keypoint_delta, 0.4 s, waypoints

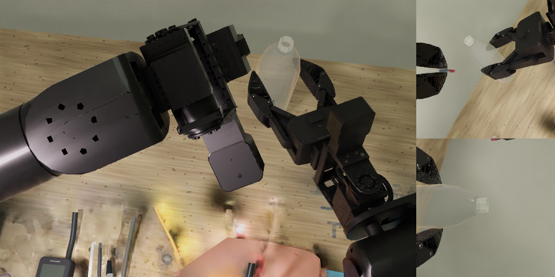R 144 738 474, -36 18 92, 93 0 36, 66. L 61 623 425, 24 75 62, -88 44 -19, 4. Camera 866, 5 90 43, 100 -6 0

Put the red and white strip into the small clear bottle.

R500500500513500506487500496 L573493523511477521506496500
